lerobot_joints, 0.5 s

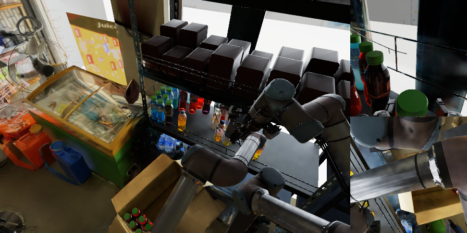R joints 80 -142 106 -69 -90 -3, 171 -201 435, 26 -5 -96, 12 99 -1, 88. L joints 13 -26 43 -165 -55 162, 508 -595 216, 72 -54 -44, -61 -79 -1, 57. Camera -67 361 1055, 56 -48 -67, -65 -76 0
{"right_j1.pos": 79.5, "right_j2.pos": -141.9, "right_j3.pos": 106.1, "right_j4.pos": -69.1, "right_j5.pos": -89.8, "right_j6.pos": -2.6, "right_grip.pos": 100, "left_j1.pos": 13.5, "left_j2.pos": -26.5, "left_j3.pos": 43.3, "left_j4.pos": -165.4, "left_j5.pos": -55.1, "left_j6.pos": 161.8, "left_grip.pos": 65}

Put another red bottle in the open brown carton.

{"right_j1.pos": 79.5, "right_j2.pos": -141.9, "right_j3.pos": 106.1, "right_j4.pos": -69.1, "right_j5.pos": -89.8, "right_j6.pos": -2.6, "right_grip.pos": 100, "left_j1.pos": 14.0, "left_j2.pos": -25.0, "left_j3.pos": 40.4, "left_j4.pos": -163.9, "left_j5.pos": -55.5, "left_j6.pos": 163.3, "left_grip.pos": 2}
